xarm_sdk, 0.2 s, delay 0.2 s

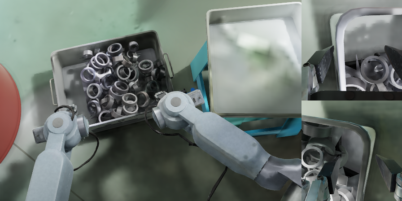R 500 -37 88, 38 4 -92, -89 -25 -38, 54. L 487 249 87, 37 2 -93, 92 10 38, 73. Camera 105 61 1195, 36 -5 -93, -15 -99 0
right.set_servo_cartesian([499.7, -37.2, 88.2, -157.7, -3.2, -75.7])
right.set_gripper_position(452)
left.set_servo_cartesian([486.9, 249.3, 87.0, 158.0, 1.0, 96.0])
left.set_gripper_position(613)

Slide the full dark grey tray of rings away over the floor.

right.set_servo_cartesian([504.8, -35.1, 90.5, -157.1, -2.9, -76.1])
right.set_gripper_position(440)
left.set_servo_cartesian([486.3, 249.4, 88.2, 157.7, 1.0, 96.0])
left.set_gripper_position(592)
